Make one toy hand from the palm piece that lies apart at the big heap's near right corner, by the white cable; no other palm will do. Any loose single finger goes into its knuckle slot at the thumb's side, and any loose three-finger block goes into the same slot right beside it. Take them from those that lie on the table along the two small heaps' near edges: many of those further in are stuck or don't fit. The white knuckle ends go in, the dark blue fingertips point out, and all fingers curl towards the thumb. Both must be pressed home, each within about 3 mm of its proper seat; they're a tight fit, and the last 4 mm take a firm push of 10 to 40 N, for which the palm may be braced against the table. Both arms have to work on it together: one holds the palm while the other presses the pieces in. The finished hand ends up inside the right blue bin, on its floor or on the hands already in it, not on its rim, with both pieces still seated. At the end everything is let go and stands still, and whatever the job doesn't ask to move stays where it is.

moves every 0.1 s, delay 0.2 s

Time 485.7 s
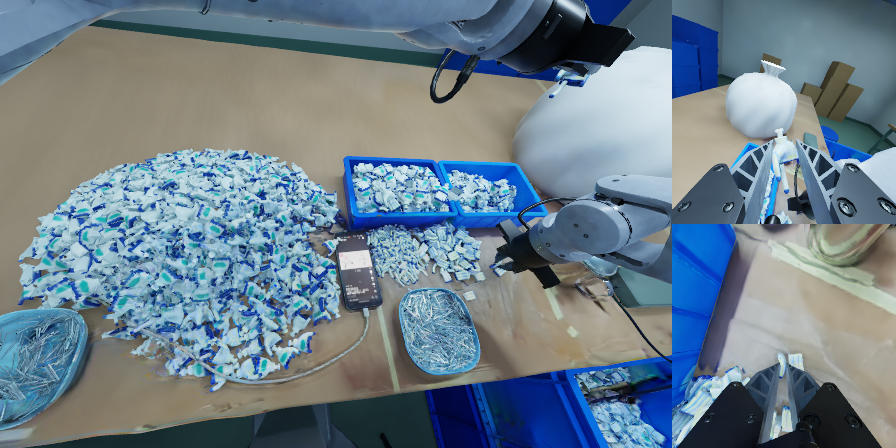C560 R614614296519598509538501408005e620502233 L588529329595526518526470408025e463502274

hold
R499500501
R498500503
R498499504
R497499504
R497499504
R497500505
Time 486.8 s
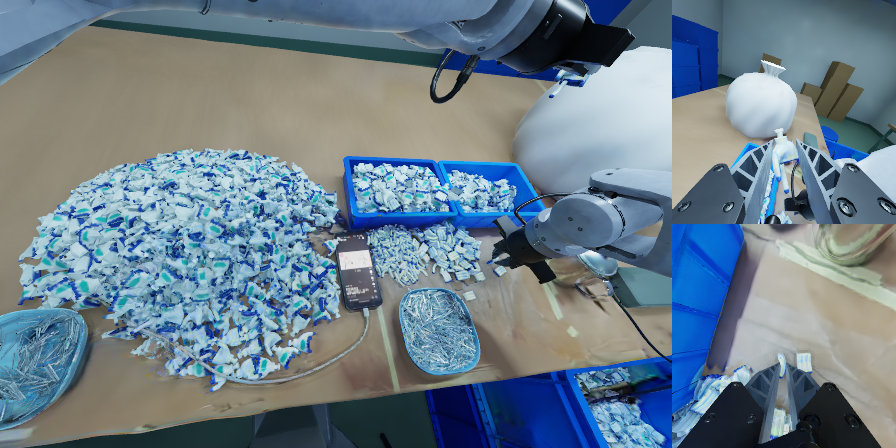C560 R613614299519598509538501408005e620501235 L588529329595526518526470408025e463502274

R499501500500500499514
R499500500500500500508
hold
hold
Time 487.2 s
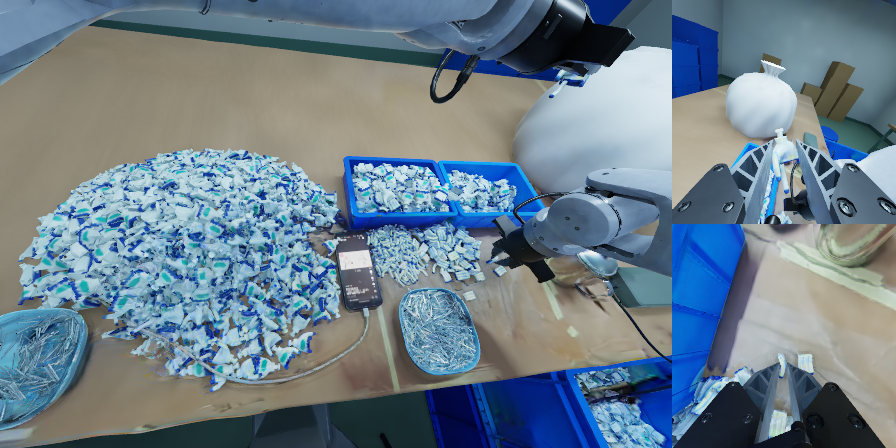C560 R613614299520598509538500408014e620501236 L588529329595526518526470408025e463502274

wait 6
R500502501500499500500
R501504501500497500500
R501503500499498499495
R502502499499499499495
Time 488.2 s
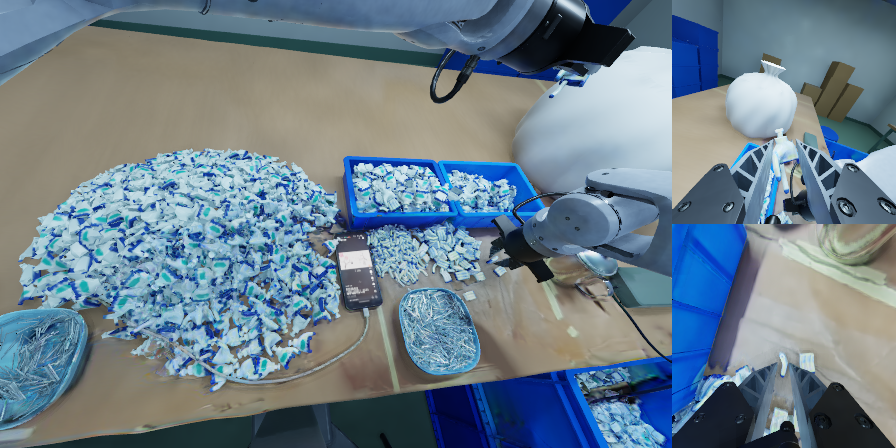C560 R612614299519598509540501408013e620501236 L588529329595526518526470408025e463502274

hold
hold
hold
hold
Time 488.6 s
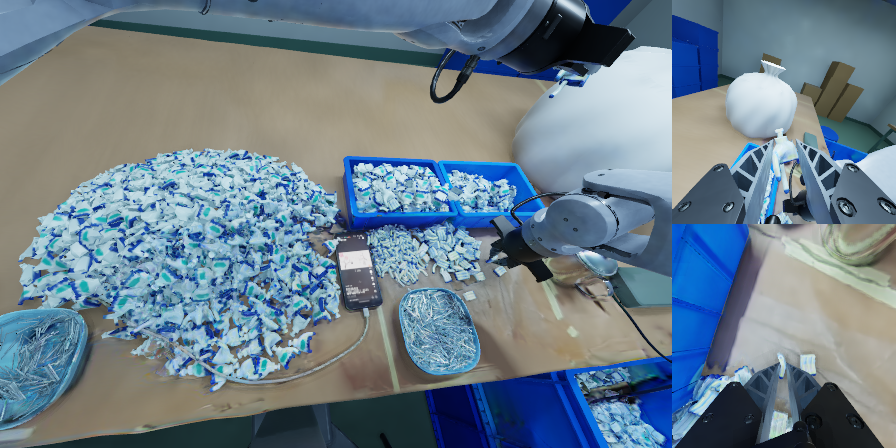C560 R613615299519598509541500409007e620501237 L588529329595526518526470408025e463502274

R500500500500500500494
R500500500500500500494
hold
hold
hold
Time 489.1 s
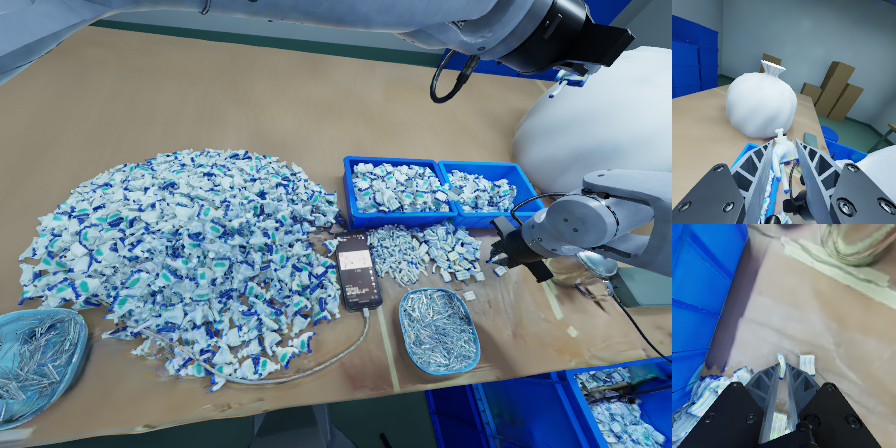C560 R613615299520598508541500409005e620501236 L588529329595526518526470408025e463502274

R500494500
R500488500
R499485501
R499484502
R499486502
R499492502
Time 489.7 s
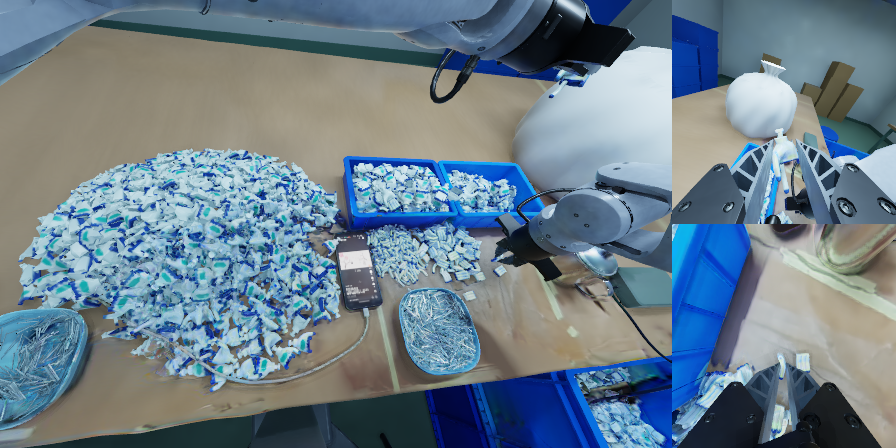C560 R613610299520598508541499409005e620501233 L588529329595526518526470408025e463502274

R499497501
hold
hold
hold
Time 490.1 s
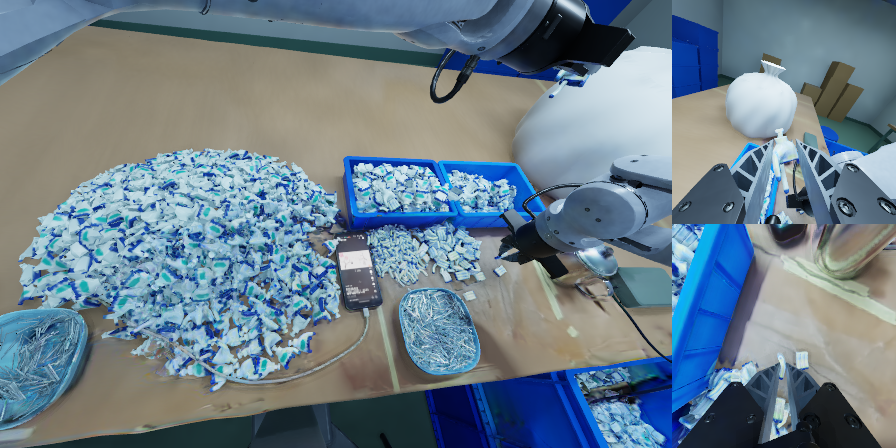C560 R613608299519598509541500409005e621502229 L588529329595526518526470408025e463502274

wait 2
R497497504502499501496e501501496
R489487516509496505496e502504485
R478471531518492510496e503508470
R469452541525490513496e502514458
R465433543531488514496e498522450
R464415541535486513496e493529445
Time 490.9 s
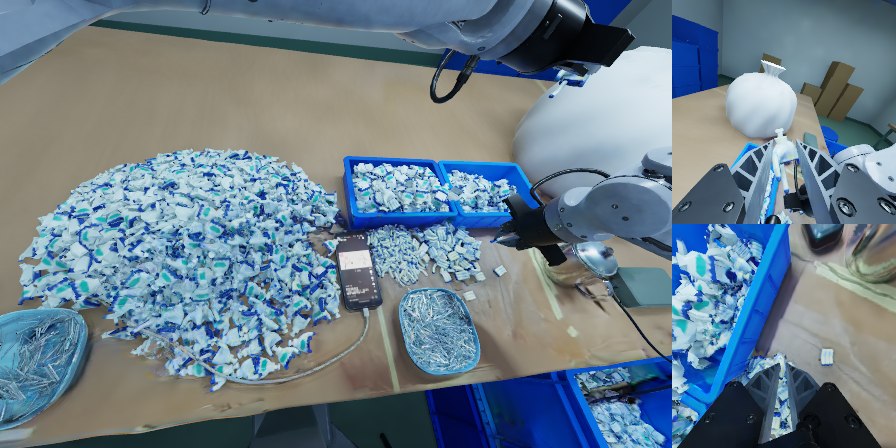C560 R604597311506595532550525417005e621506220 L588529329595526518526470408025e463502274

R467404530537486511496e486536446
R470401518537487508496e480540451
R476408504533490505496e476541459
R481422495528492503496e475537468
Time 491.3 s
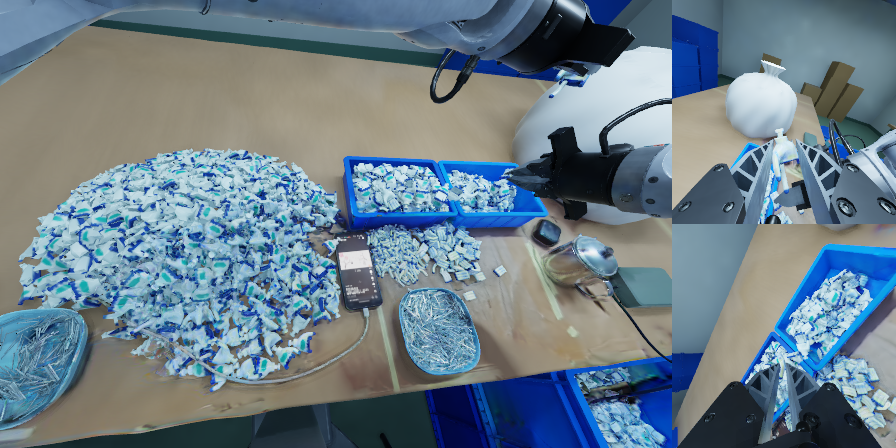C560 R589559324481565573559567456005e617518201 L588529329595526518526470408025e463502274

R487442491521494501496e478530478
R494466493512497500496e485519488
R498486497505500501496e494508495
R499496500
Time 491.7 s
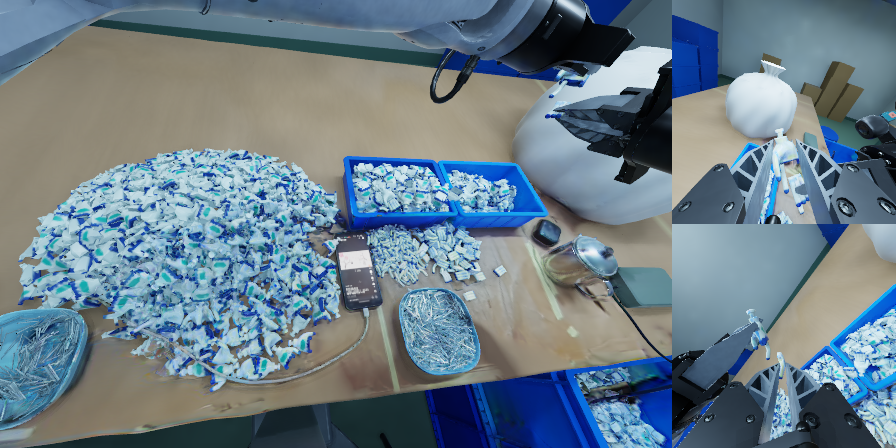C560 R583534322472540587561577484005e609529191 L588529329595526518526470408025e463502274

R500500500
hold
hold
R500500503e501500501
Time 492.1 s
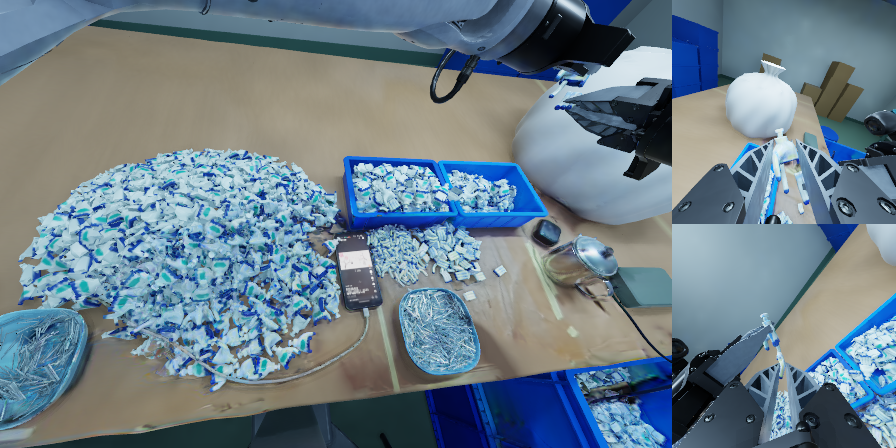C560 R583534322472539588561578485005e608530191 L588529329595526518526470408025e463502274

R499501507502501501496e502501504
R499501508e501501505
R499502504e501501503
hold
hold
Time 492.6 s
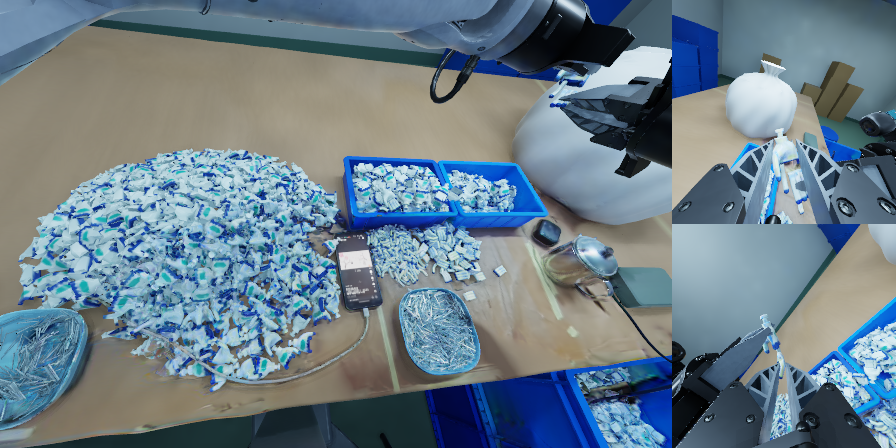C560 R582534324472537588560579486005e609531191 L588529329595526518526470408025e463502274

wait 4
R502497503
R503494506500499500496
R504492507
R506491508
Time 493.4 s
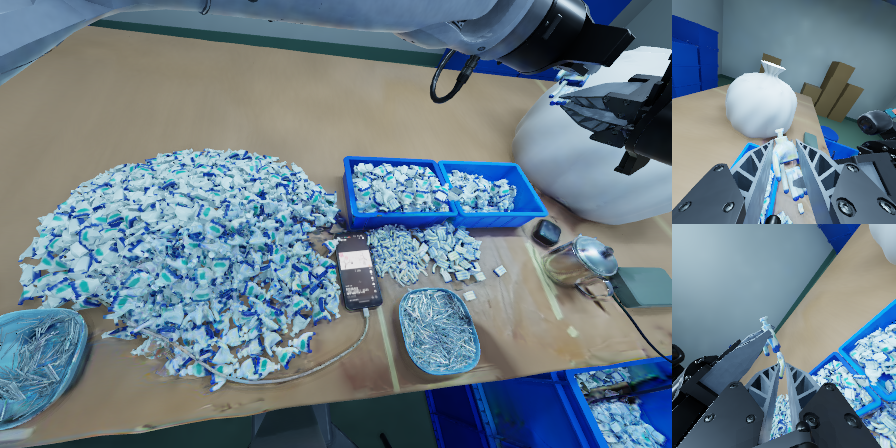C560 R583534325472538588560579486005e610530193 L588528329595525518526470408025e463502274

R507489509 L500501498
R509488509 L500502496
R509490507 L501504495
R509492505 L501505494
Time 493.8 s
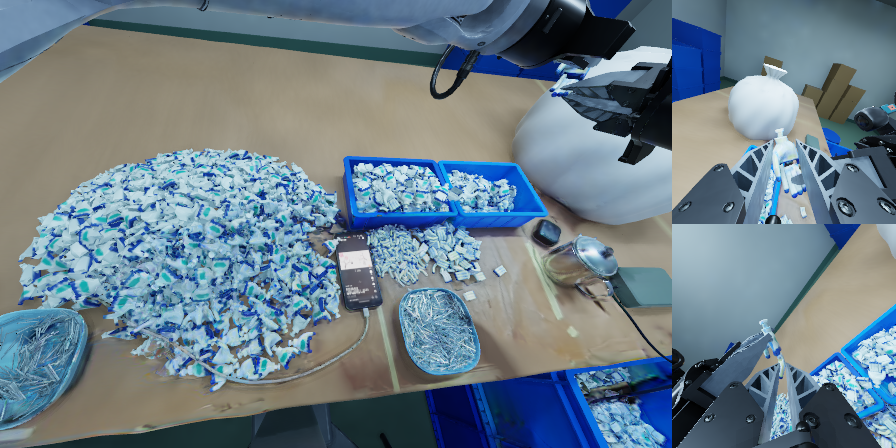C560 R582532327469539587560579486005e611529196 L588527331595524520527470409025e463502275

R508493503 L502505493
R508493503 L502506493
R508494503 L502506493
R508494503 L501505493
R508494503 L501506493
R507494503 L501506493
R507494503 L501506493
R508494503 L501506493
R508494503 L502506493
R507494503 L502505493
R507494503 L502505493
R509492505 L502506493
R511489507 L502506493
R510489506 L502505493
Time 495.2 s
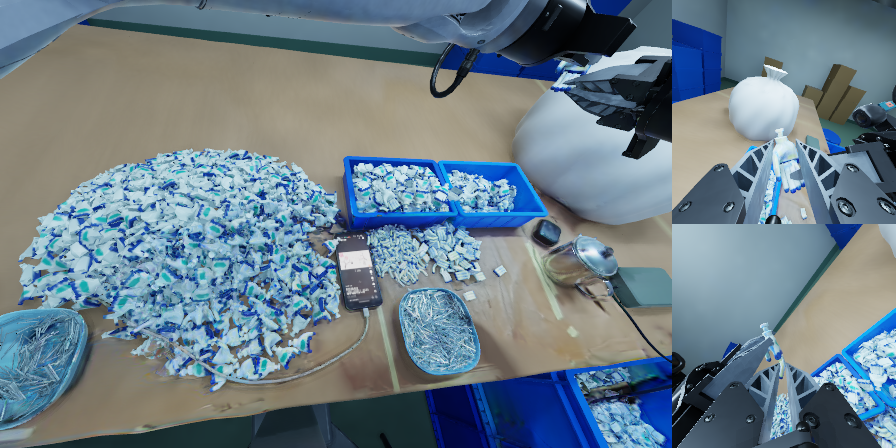C560 R583531328469539587560578486005e612528197 L588527331595524521527470409025e463502275

R510491505502502500496 L502506492
R510492505502503500496 L502507491
R510492504502503500496 L502507491499502502490
R510492504502503500496 L502507491499502502490
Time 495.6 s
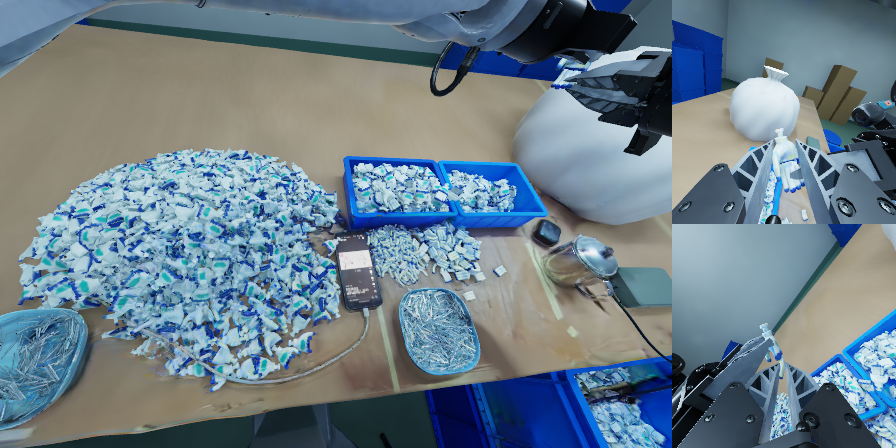C560 R583531328468540586561578486005e613528198 L588526332595524521528470409025e463502275

R510492504503503500496 L502507491499503502490
R510492504503503500496 L502507491499503501490
R510493504502503500496 L502508491499502501490
R510493504502503500496 L502508491499502502490
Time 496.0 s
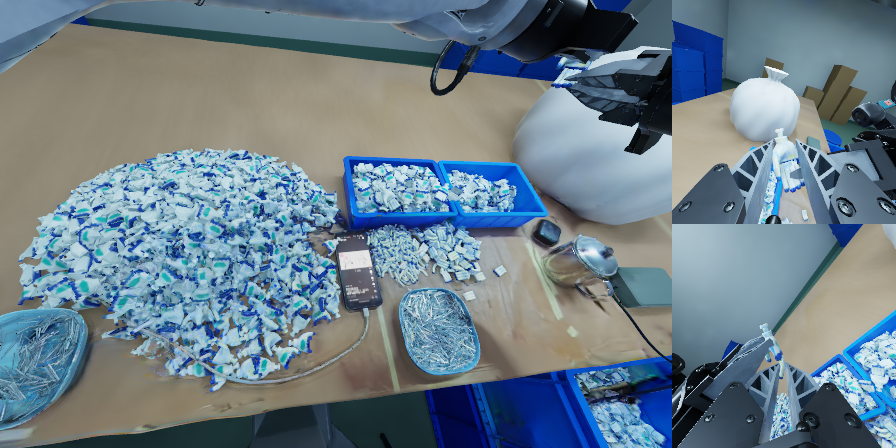C560 R583530328468539586561578487005e613528198 L588526332595523521528470409025e463501275

R510493504502503500496 L502508491499503502490
R510493504502503500496 L502508491499503502490
R510493504502503500496 L502509491499502502490
R510493503502503500496 L502509491499502502490
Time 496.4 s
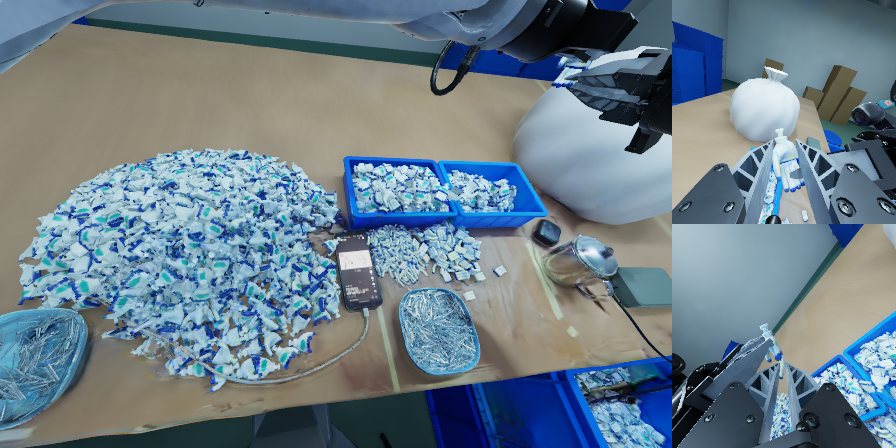C560 R583530328468539586561578487005e613528198 L588526332595523521528470409025e463502275

R510493503502503500496 L502509491499503502490
R510493504502503500496 L502508491498503502490
R510493504502503500496 L502509491498502502490
R510494503502503500496 L502509491499502502490
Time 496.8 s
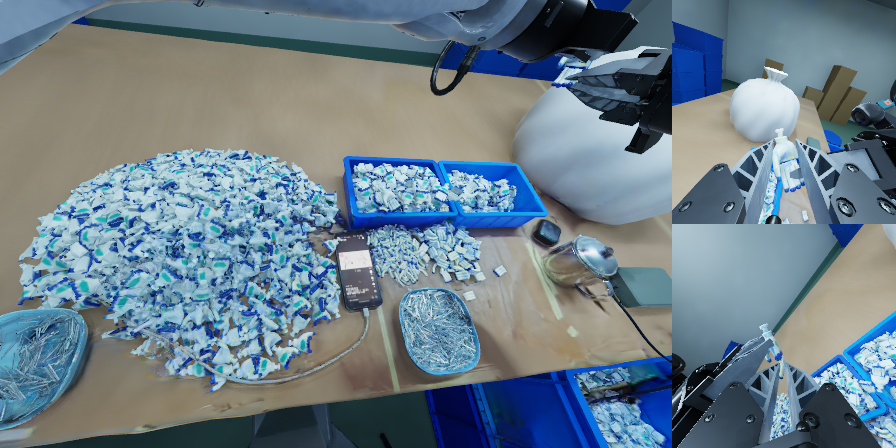C560 R583530328468539586561578487005e613528198 L588526332595523521527470408025e463502275

R510493503502503500496 L502509491499502502490
R510493504502503500496 L502508491499503502490
R509493504502503500496 L502508491499503502490
R510493503502503500496 L502509491499502502490
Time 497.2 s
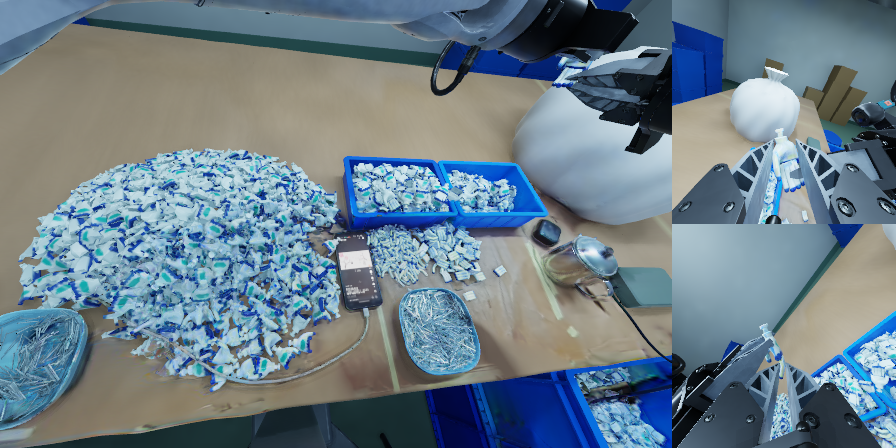C560 R583530328468539586561578487005e613528198 L588526332595523521527470409025e463502275

R510494503502503500496 L502509491499502502490
R510493504502503500496 L502508491499503502490
R509493504502503500496 L502508491499503502490
R510493503502503500496 L502509491499502502490
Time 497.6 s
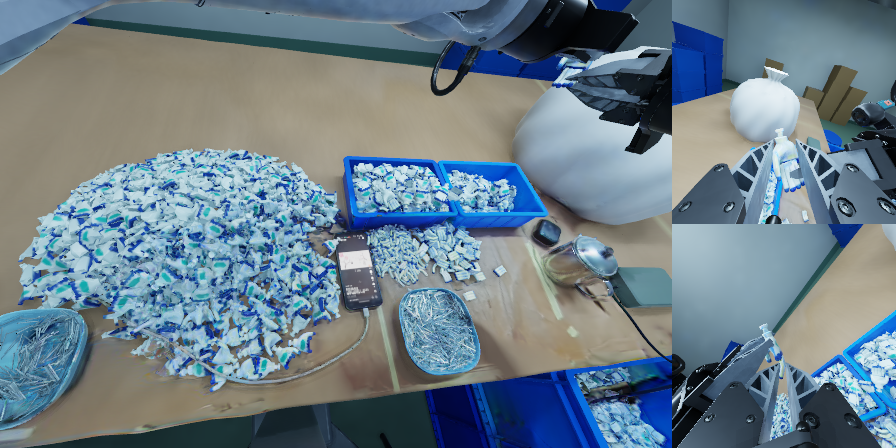C560 R583530328468539586561578486005e613528198 L588526332595523521528471408025e463502275

R510493503502503500496 L502509491499502502490
R509493504502503500496 L502508491499503502490
R509493504502503500496 L502508491498503502490
R510493503502503500496 L502508491498502502490
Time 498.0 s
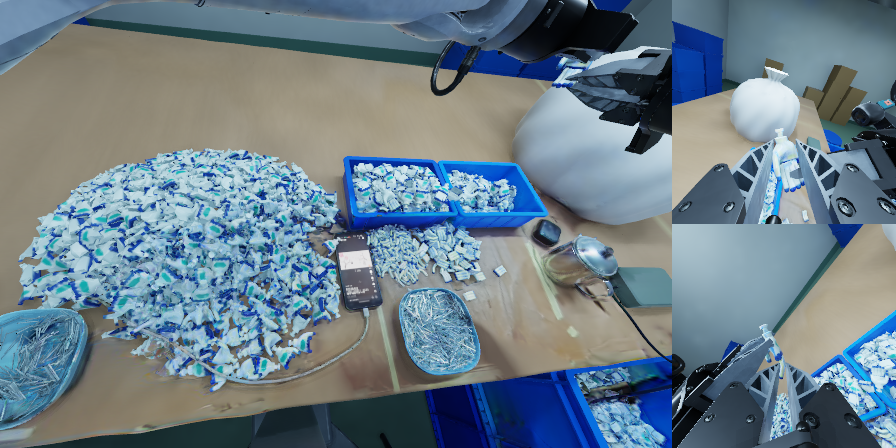C560 R583530328468539586561578486005e613528198 L588526332595523521527471408025e463502275

R510493503502503500496 L502509491499502502490
R509493504502503500496 L502508491499502502490
R509493504502503500496 L502508491499503502490
R509493503502503500496 L502508491499503502490
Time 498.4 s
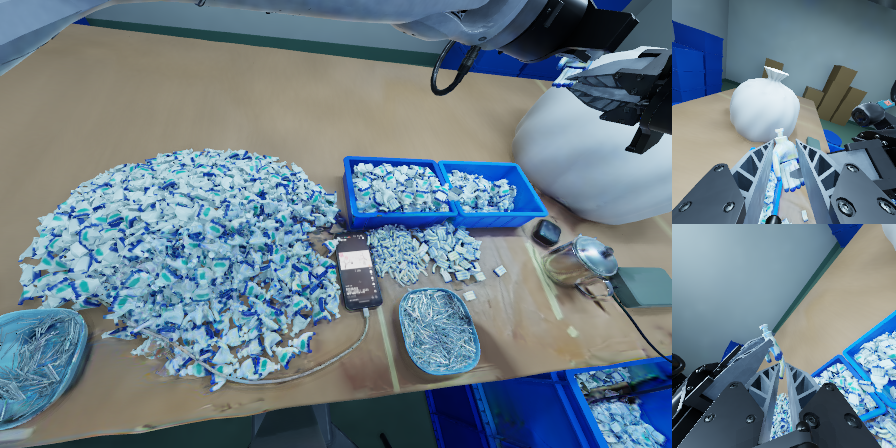C560 R583530328469540586561578486005e613528198 L588526332595523521528470409025e463502275

R510493503502503500496 L502508491499502502490
R510493503502503500496 L502509491499502502490
R509493504502503500496 L502508491499503502490
R509493504502503500496 L502508491499503502490
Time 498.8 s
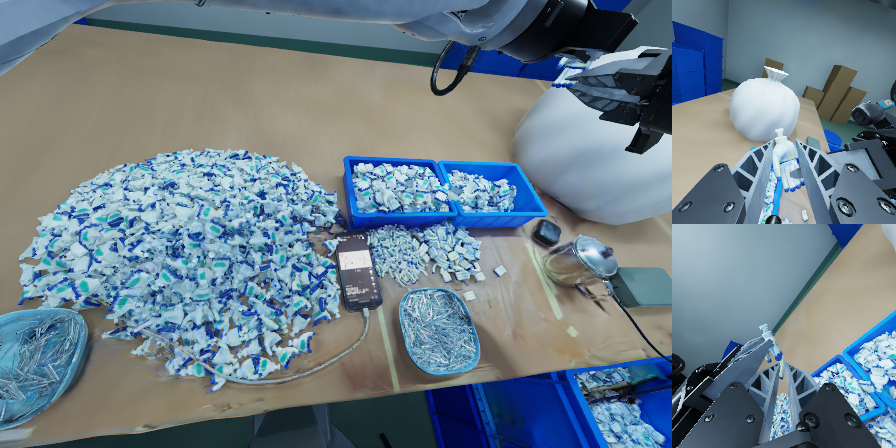C560 R583530328469540586561578486005e613528198 L588526332595523521528470409025e463502275

R510493503502503500496 L502508491499502502490
R510493503502503500496 L502508491499502502490
R509493504502503500496 L502508491499502502490
R509493504502503500496 L502508491499503502490
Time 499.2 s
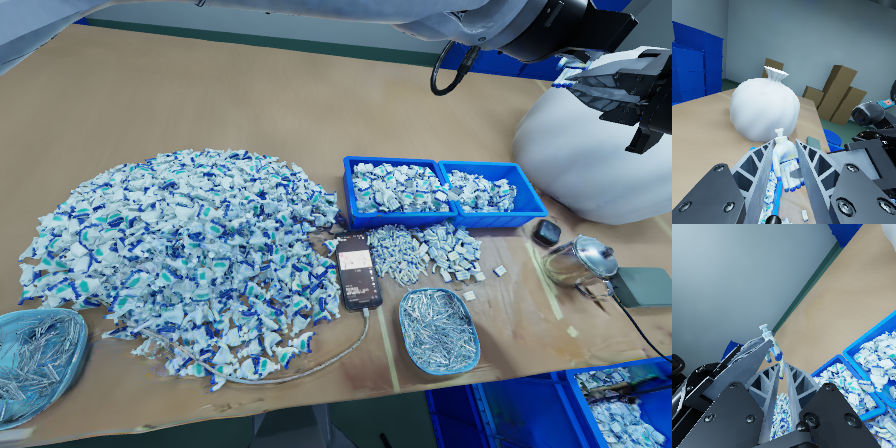C560 R583530328469540586561578486005e613528198 L588526332595524521528470409025e463502275

R509493503502503500496 L502508491499503502490
R509493503502503500496 L502508491499502502490
R510493504502503500496 L502508491499502502490
R509493504502503500496 L502508491499503502490
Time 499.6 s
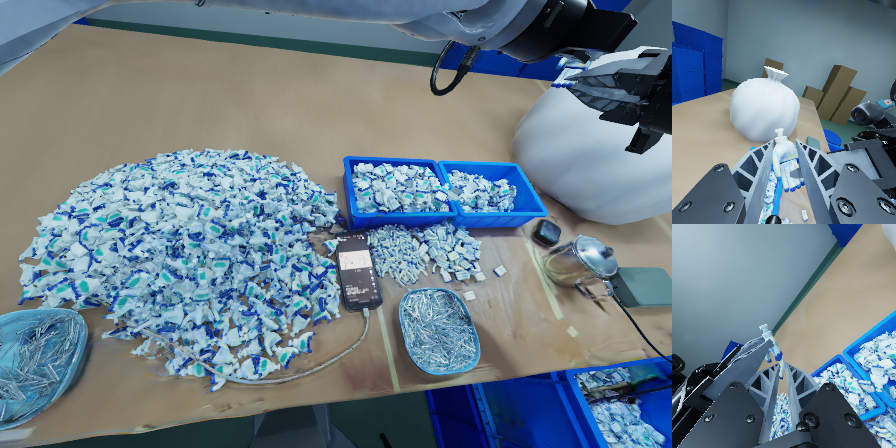C560 R583530328469540586561578486005e613528198 L588526332595524521528470409025e463502275

R509493503503503500496 L502508491499503502490
R510493503502503500496 L502508491499502502490
R510493504502503500496 L502508491499502502490
R509493504502503500496 L502508491499503502490
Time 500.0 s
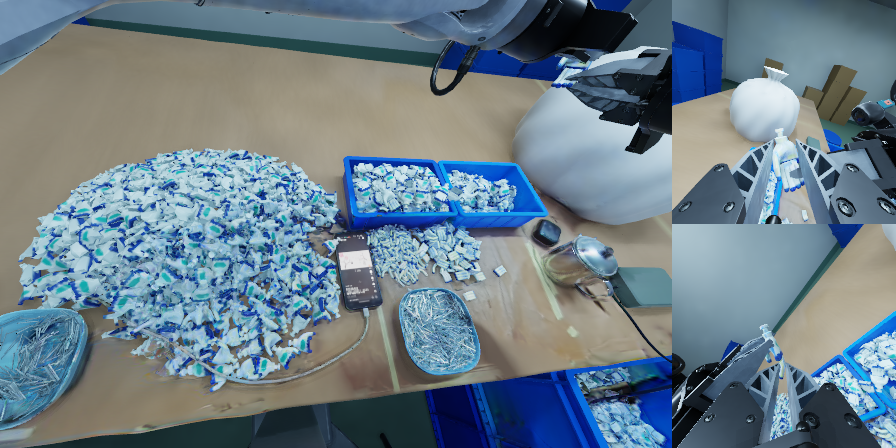C560 R583530328469540586561578486005e613528198 L588526332595524521528471409025e463502275

R509493504502503500496 L502508491499503502490
R509493504502503500496 L502508491499502502490
R510493503502503500496 L502508491499502502490
R509493504502503500496 L502508491499502502490
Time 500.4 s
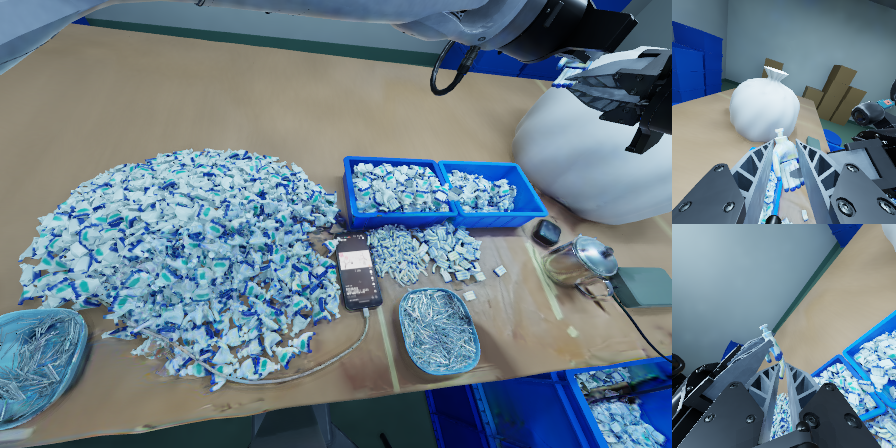C560 R583530328469540586561578486005e613528198 L588526332595524521528471409025e463502275

R509493504502503500496 L502508491499503502490
R509493504502503500496 L502508491499503501490
R509493503502503500496 L502508491499502502490
R510493503502503500496 L502508491499502502490
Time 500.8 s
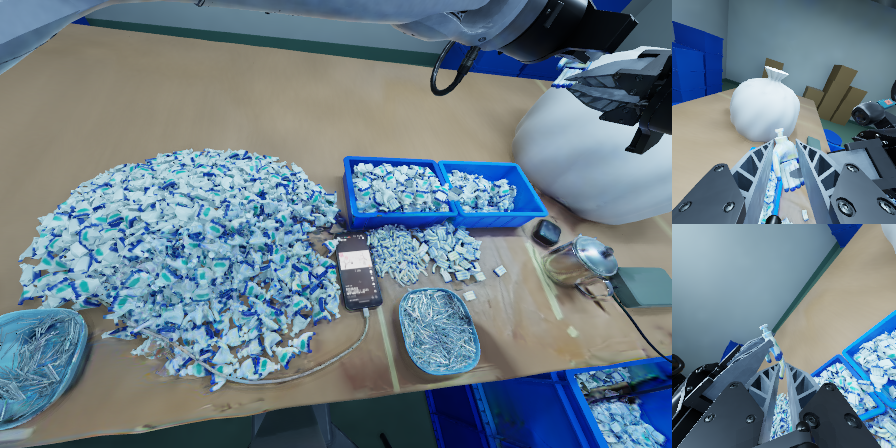C560 R583530328469540586561578486005e613528198 L588526332595523521527471408025e463502275

R509493504502503500496 L502508491498503502490
R509492504503503500496 L502507491498503502490
R510493503503503500496 L502508491499502502490
R510493503502503500496 L502508491
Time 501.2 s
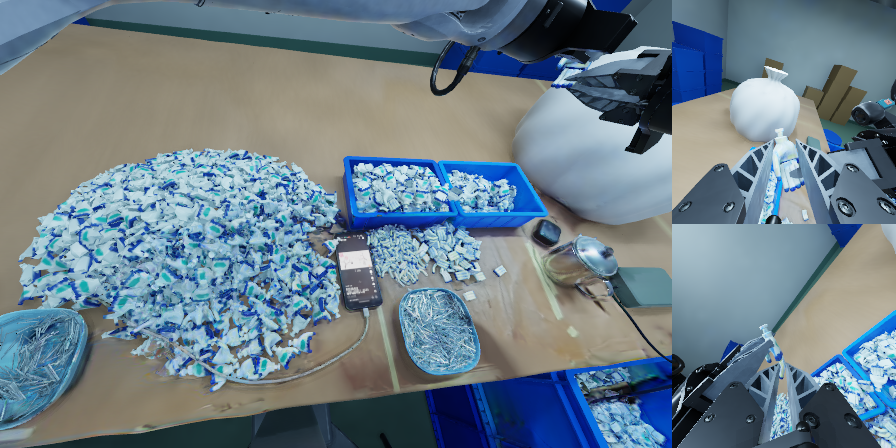C560 R583530328469540586561578486005e613528198 L588526332595523521527470409025e463502275

R509493503502503500496 L502508491499503502490
R509493504502503500496 L502508491499503502490
R509493504502503500496 L502508491499502502490
R509493503502503500496 L502509491499502502490
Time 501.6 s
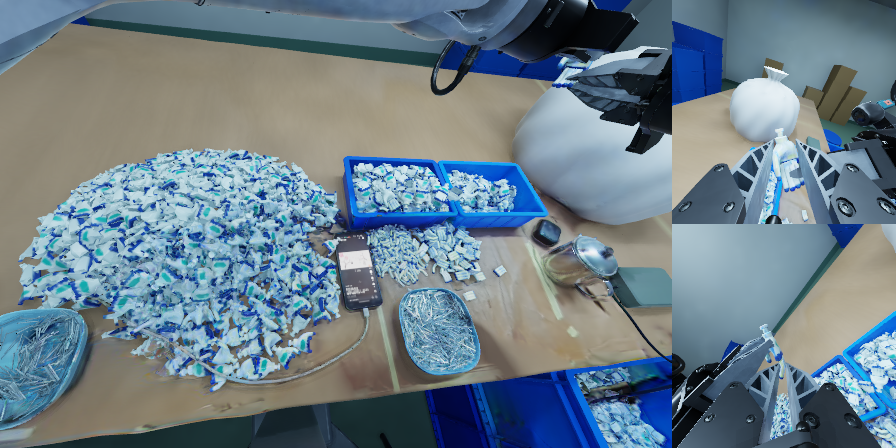C560 R583530328469539586561578486005e613528198 L588526332595523521527471408025e463501275

R509493503502503500496 L502508491499502502490
R509493504502503500496 L502508491499503502490
R509493504502503500496 L502508491499503502490
R509493504502503500496 L502508491499502502490
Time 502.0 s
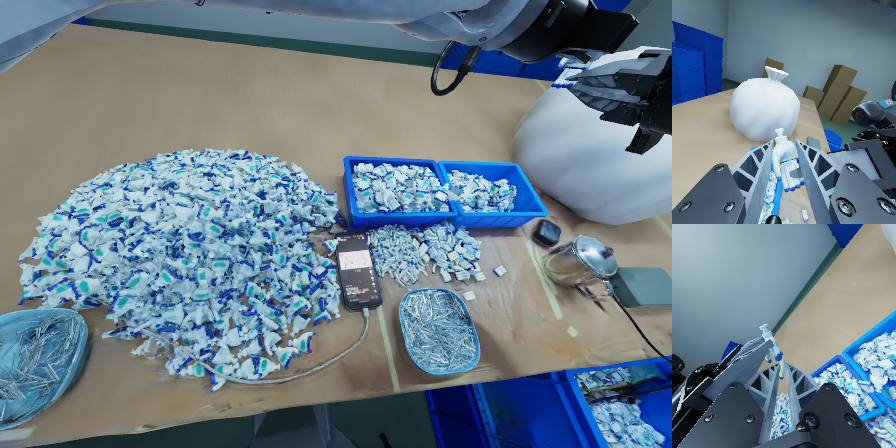C560 R583530328469540586561578486005e613528198 L588526332595524521528471408025e463501275

R509493503502503500496 L502508491499502502490
R509493503502503500496 L502508491499503502490
R509493504502503500496 L502508491498503501490
R509493504502503500496 L502508491499502502490
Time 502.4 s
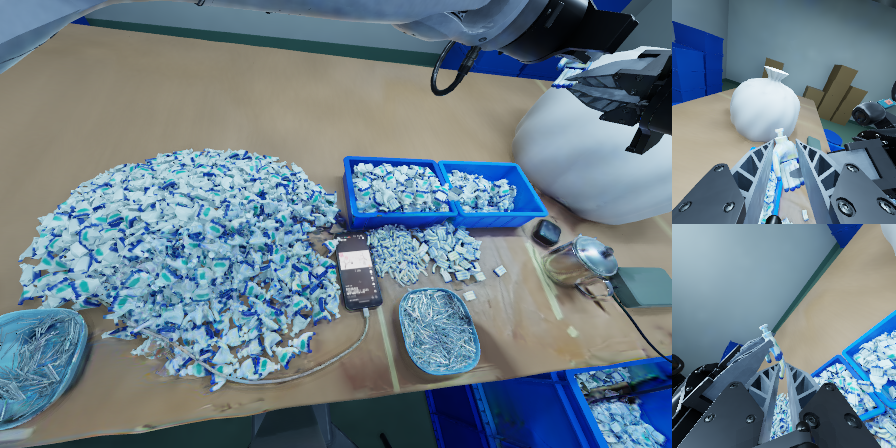C560 R583530328469540586561578486005e613528198 L588526332595524521528471408025e463501275

R510493504502503500496 L502508491499502502490
R509493504502503500496 L502508491499502502490
R509493503502503501496 L502508491499503502490
R509493503502503501496 L502508491498503501490
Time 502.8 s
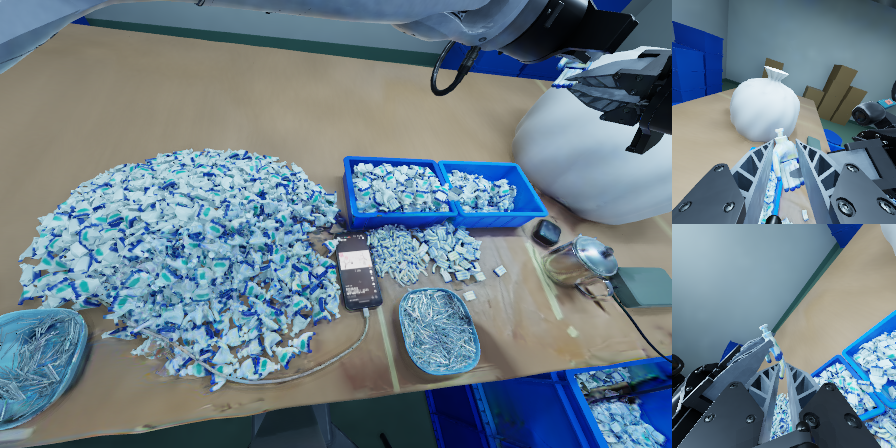C560 R583530328469540586561578486005e613528198 L588526332595524521528471409025e463501275

R509493504502503500496 L502508491499502502490
R510493504502503500496 L502508491499502502490
R509493504502503500496 L502508491499502502490
R509493504503503500496 L502508491499503502490
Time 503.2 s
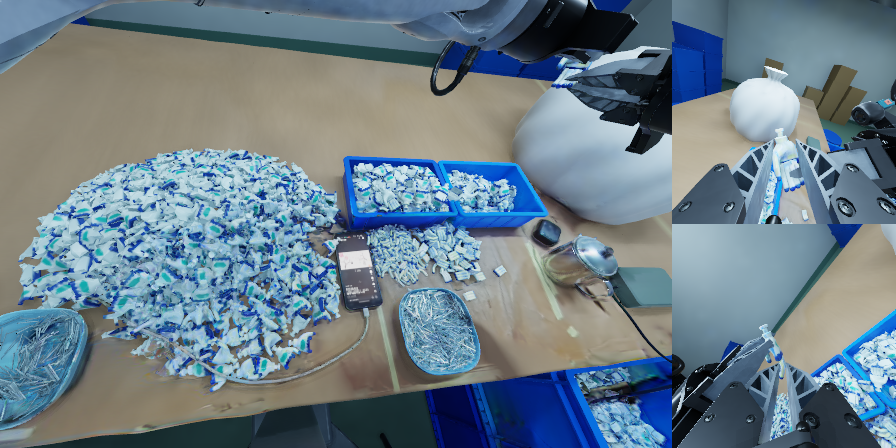C560 R583530328469540586561578486005e613528198 L588526332595524521528471409025e463501275

R509493504503503500496 L502508491499503501490
R509493503502503500496 L502508491499502502490
R509493503502503500496 L502508491498502502490
R509493503502503500496 L502508491498503502490
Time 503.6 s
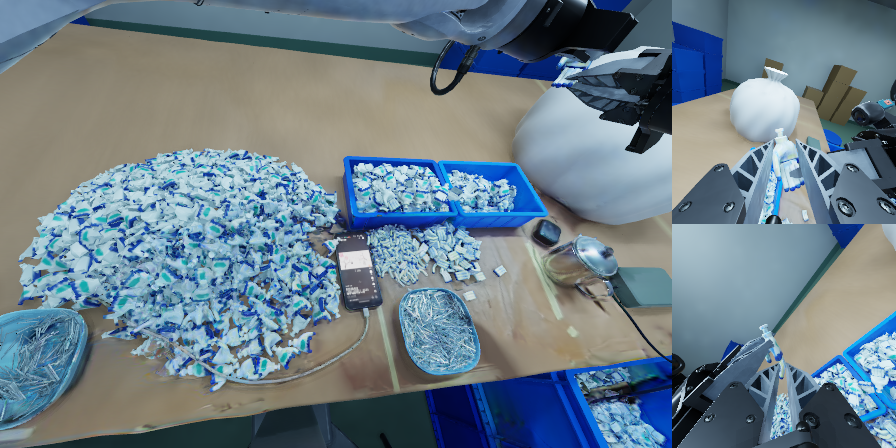C560 R583530328469539586561578486005e613528198 L588526332595523521528471408025e463501275

R509493503502503500496 L502508491499503502490
R509493504502503500496 L502508491499502502490
R509493504502503500496 L502508491
R510493503502503501496 L502508491499502502490
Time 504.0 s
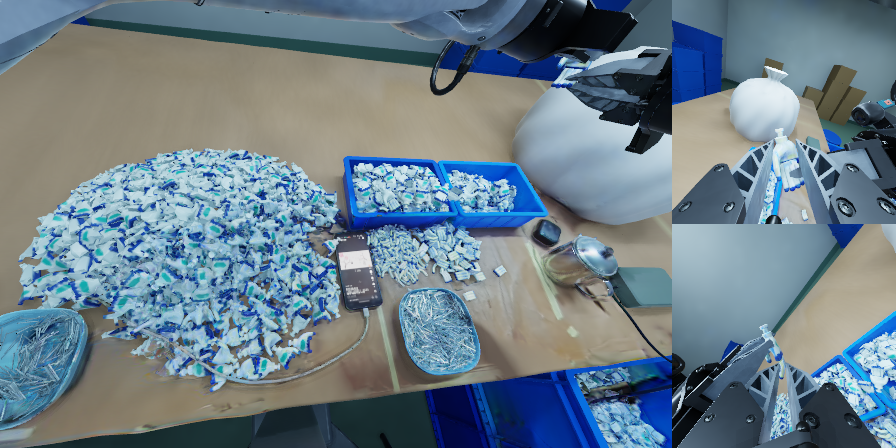C560 R583530328469540586561578486005e613528198 L588526332595524521528470409025e463502275

R509493503502503501496 L502508491499503502490
R509493504502503500496 L502508491499503501490
R509493504502503500496 L502508491499502501490
R510493504502503500496 L502508491499502502490
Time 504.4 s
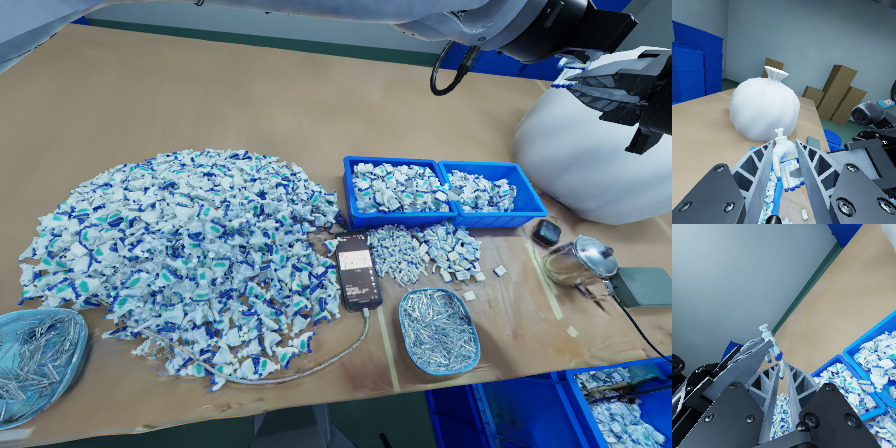C560 R583530328469540586561578486005e613528198 L587526332595524521527470408025e463502275

R510493503502503500496 L502508491499502502490
R509493503502503500496 L502508491499503502490
R509493504502503500496 L502508491499503502490
R509493504502503500496 L502508491499502502490
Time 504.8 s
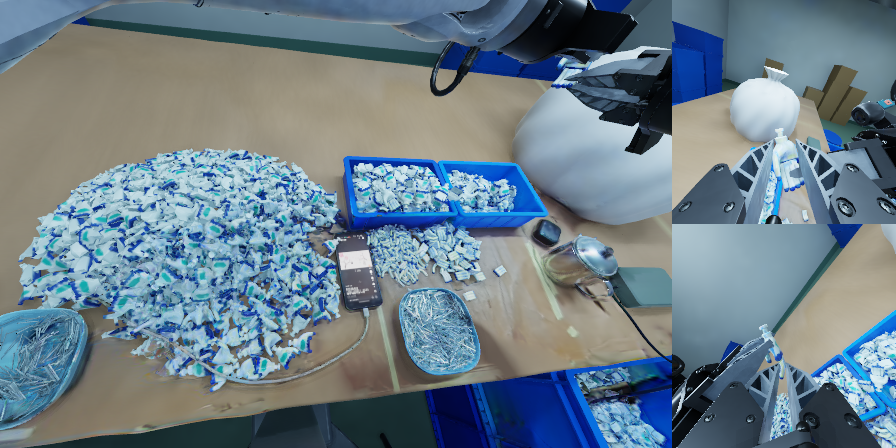C560 R583530328469540586561578486005e613528198 L588526332595523521528471408025e463502275

R510493504502503500496 L502508491499502502490
R510493504502503500496 L502508491498502502490
R509493504502503500496 L502508491498503502490
R509493503502503500496 L502508491499503502490
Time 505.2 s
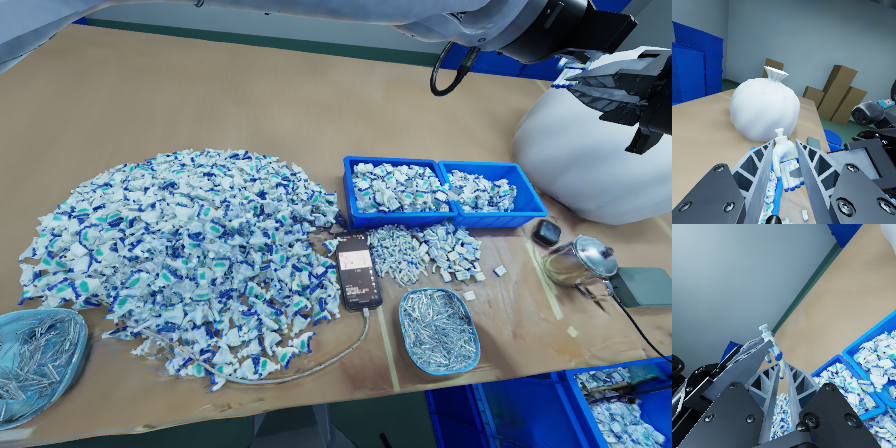C560 R583530328469540586561578486005e613528198 L588526332595523521528470409025e463502275

R510493503502503500496 L502508491499502502490
R510493504502503500496 L502508491499502502490
R509493504502503500496 L502508491499503502490
R509493503503503500496 L502508491499503502490
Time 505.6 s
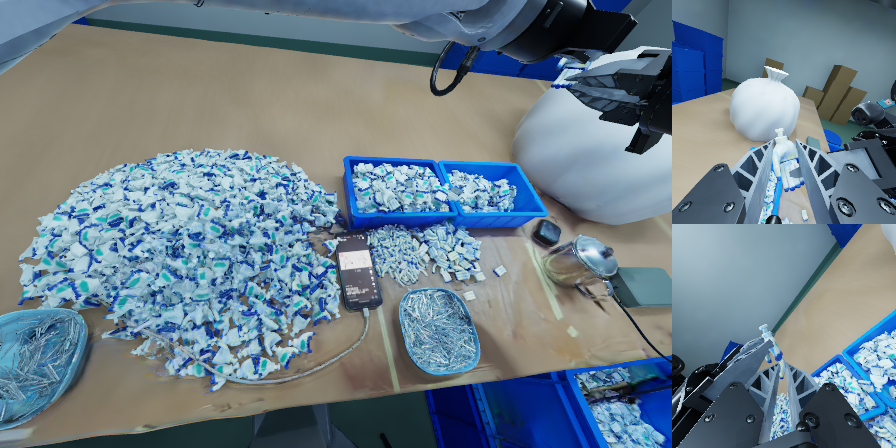C560 R583530328469540586561578486005e613528198 L588526332595524521528470409025e463502275

R510493503503503500496 L502508491499502502490
R508496501502503500496 L503508491499502502490
R506499498502503500496 L502508491499503502490
R504501496 L502508492499503502490
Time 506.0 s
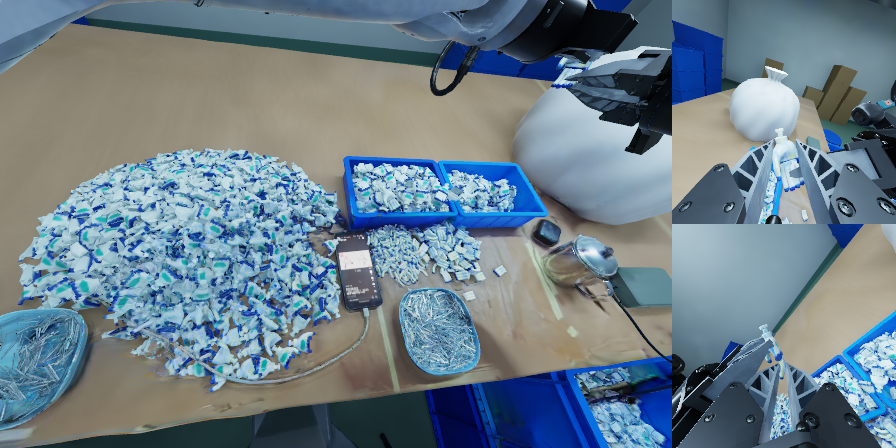C560 R583530328469539587561578486005e612528198 L588526332595524521528470409025e463502275

R503503496 L502507493
R502502497 L501506495
R502500499 L501505496499501501536
R502499500 L500503498500500500536
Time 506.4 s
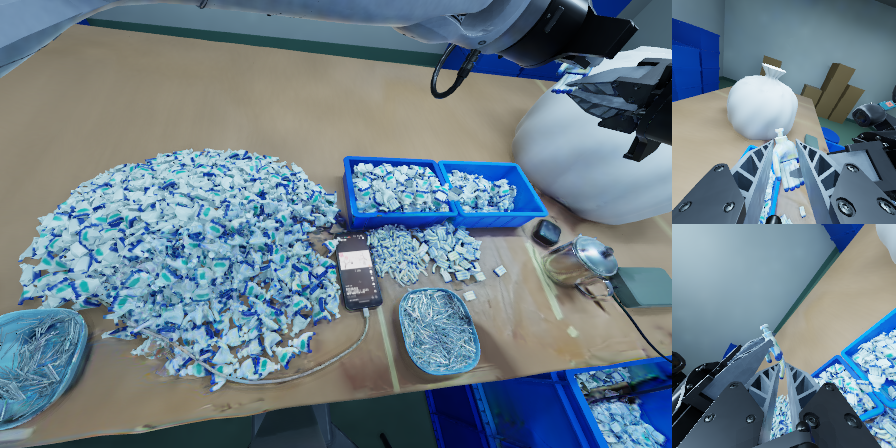C560 R583532327471538588561578486005e611529196 L588527330595525519526470408025e463502275

R502498500 L500501499500500500529
R500498500 L502500496499501500510
R500497501 L503500494
R500497501 L503500494
